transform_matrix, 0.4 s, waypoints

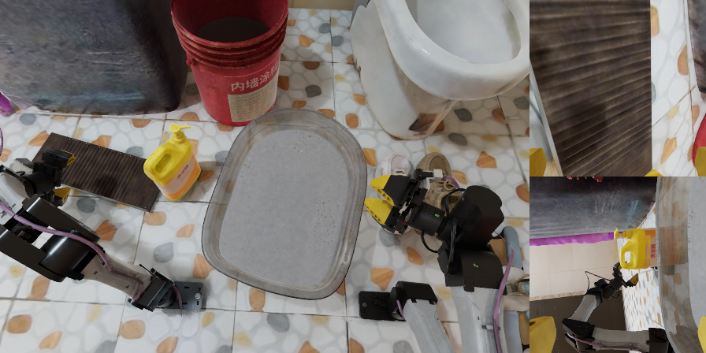R 203 -174 308, 50 85 -18, -10 -15 -98, 79. L 287 599 139, 63 -11 -77, 73 -25 63, 86. Camera -49 47 922, 42 1 -91, 5 -100 1
right matrix: 0.860 -0.104 0.499 0.203 -0.510 -0.151 0.847 -0.174 -0.012 -0.983 -0.183 0.308; gripper: 0.079
left matrix: 0.264 0.732 0.628 0.287 0.961 -0.253 -0.108 0.599 0.080 0.632 -0.771 0.139; gripper: 0.086

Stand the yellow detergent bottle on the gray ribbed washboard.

right matrix: 0.860 -0.102 0.499 0.203 -0.510 -0.152 0.847 -0.174 -0.011 -0.983 -0.182 0.308
left matrix: 0.235 0.801 0.551 0.271 0.972 -0.185 -0.145 0.588 -0.014 0.570 -0.822 0.121
